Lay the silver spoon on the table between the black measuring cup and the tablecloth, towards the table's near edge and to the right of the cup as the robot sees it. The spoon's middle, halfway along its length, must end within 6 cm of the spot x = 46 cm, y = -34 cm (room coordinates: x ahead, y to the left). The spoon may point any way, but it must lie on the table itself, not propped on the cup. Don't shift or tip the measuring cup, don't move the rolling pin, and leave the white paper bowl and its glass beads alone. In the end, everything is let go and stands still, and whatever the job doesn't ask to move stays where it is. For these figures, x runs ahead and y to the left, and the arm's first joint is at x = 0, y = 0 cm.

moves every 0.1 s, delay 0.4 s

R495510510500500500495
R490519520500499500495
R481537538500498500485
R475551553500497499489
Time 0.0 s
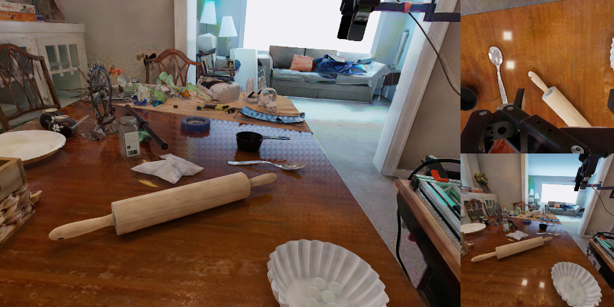C524 R549505374497600501481500402089e666423348

R472561561500496499481
R470566563500496498490
R470569560500495498481
R469569558500494498490
R469570556500494498481
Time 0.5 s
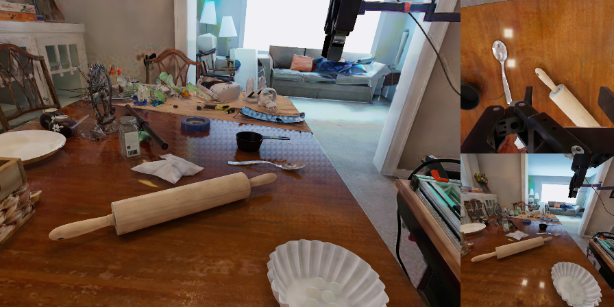C524 R543517385497600500482500402072e657421351

R469571554500494499490
R471575547500495499485
R473579542499496499494
R478577532499497499494
R481573525
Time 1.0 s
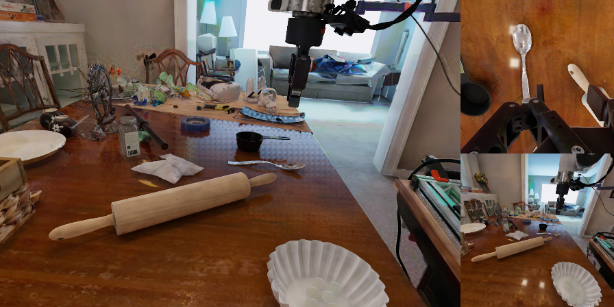C524 R534546406499600500488500401042e629421360

R485559517
R488546512
R490526508
R491511505
R492502504499499503500
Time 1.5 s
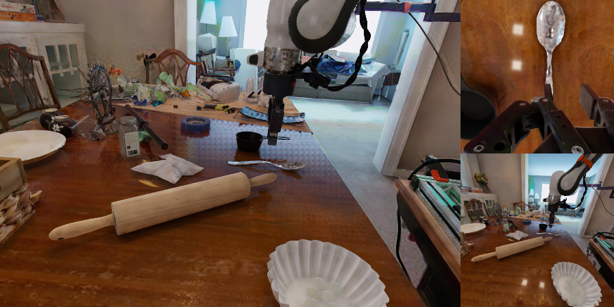C524 R530571414502600499490500401036e608427367

R493497503499499503500
R494497503
R495498502
R496498502
R498499501
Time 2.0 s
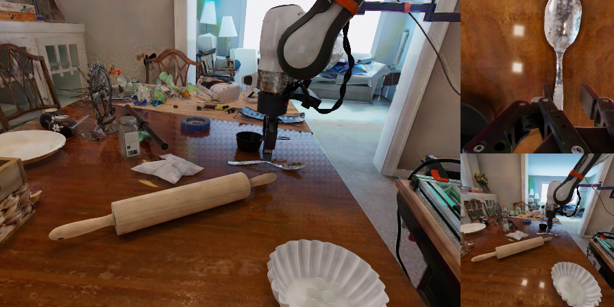C524 R528578415502600500490500400036e600432370

hold
hold
hold
hold
hold
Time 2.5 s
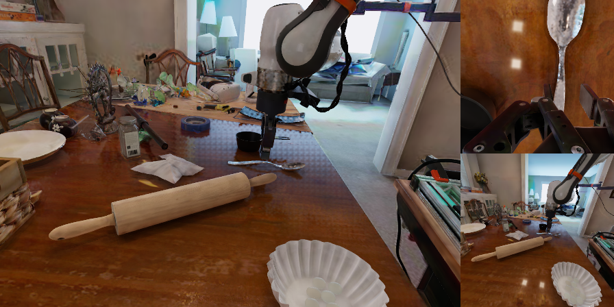C524 R527577416500600499491499400036e600432371

hold
R500507501
R500514502500501500500
R501518502
R501520502
R500518501
R499514501
R499509501
R498505501
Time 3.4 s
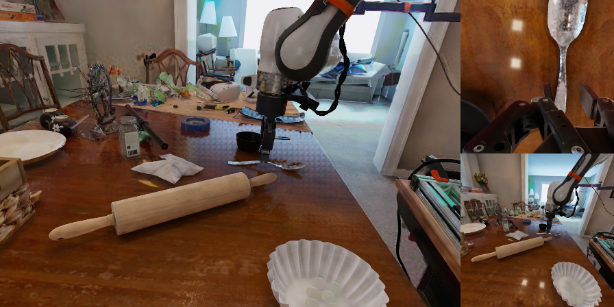C524 R527581416500600499490499400036e599433371

R498503502
R498502502
R498502501
R498502501
R499502501
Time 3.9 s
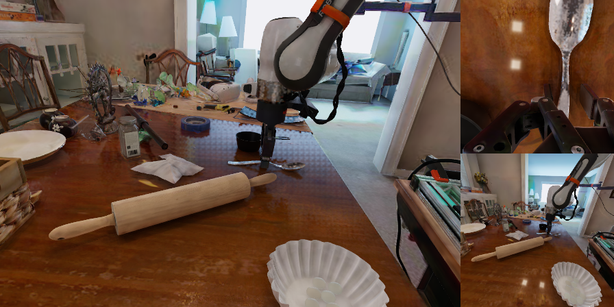C524 R527584416500600499490499400036e597435372

R499502501
hold
R500500500500500500464
R500500500500500500464
R500499500500500500466
R500499500500500500477
R500499500500500500487
R500499499500500500489
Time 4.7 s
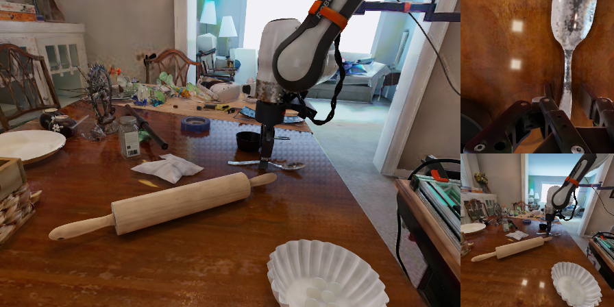C524 R527584417500600499490499400018e596435372

R500499499500500500489
R500499499500500500489
R501499500
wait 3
R501488501
R501476502
R505461513
R512450524
R517454530
R519463532
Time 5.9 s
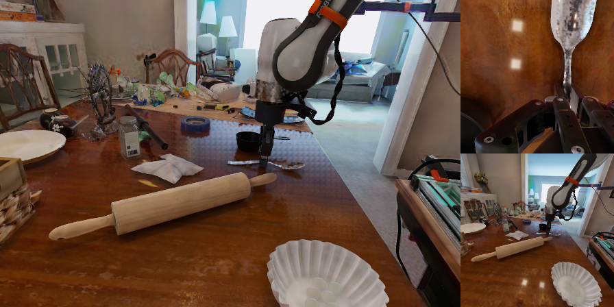C524 R526582417499600499490499400012e598434372

R516478521500499497490
R512490509500499496490
R509496501500499496490
R507498498500499496490
R506497498500499497490
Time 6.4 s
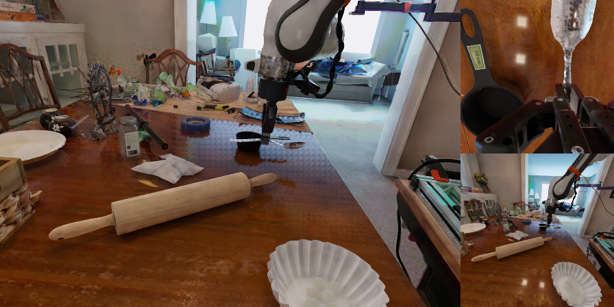C524 R528570427497600499489499401012e604430372

R506497499500499497490
R505497499
R503497500
R502497500
R501497500
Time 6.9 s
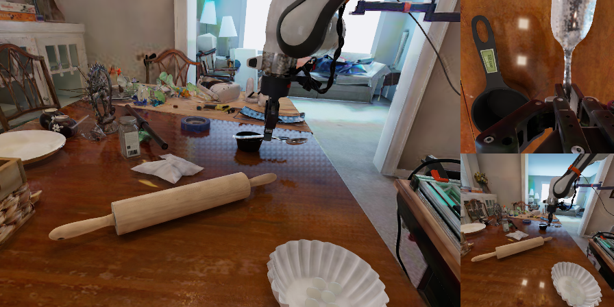C524 R530570427499600499490499400012e605430372

hold
hold
hold
hold
hold
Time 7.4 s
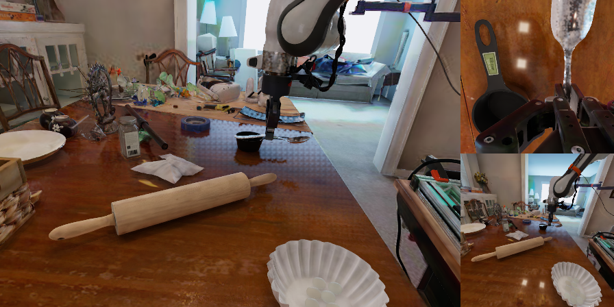C524 R530569427500600499491499400012e605430372

hold
R504498511
R508495523
R514494545
R519493563
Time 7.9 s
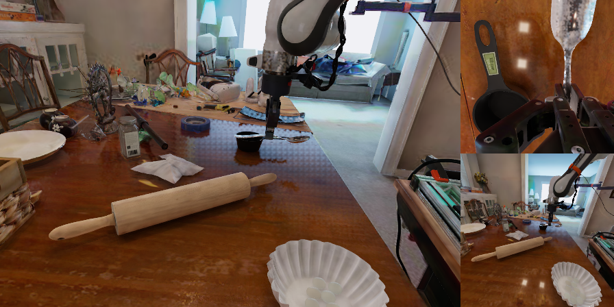C524 R530568427500600499490499401012e606430372

R522496576
R522501581
R519509581
R515515579498497500490
R507532560498497501490
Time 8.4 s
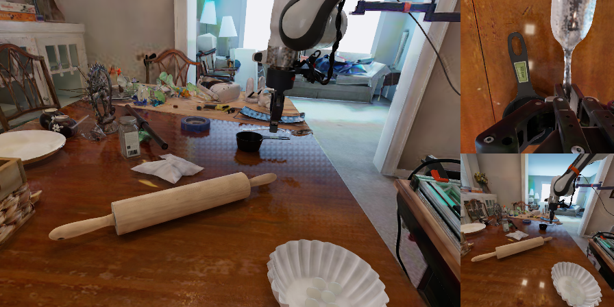C524 R537565442500600500488500401012e606430376

R500546542498497501490
R494551522498497501490
R489550512499497502490
R487541508500497503490
R487532508500498504490
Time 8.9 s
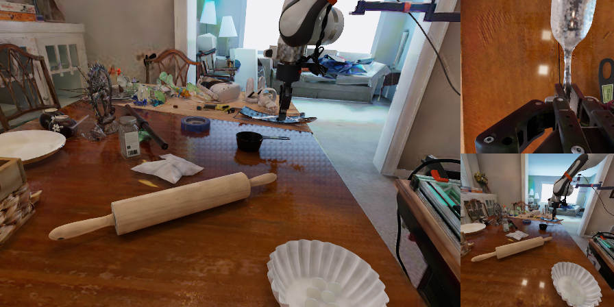C524 R547568467502600500487500401012e603436385

R489524508500498505490
R490519509500498505490
R491514508500498505490
R491512507500498504490
R491510507500498504521
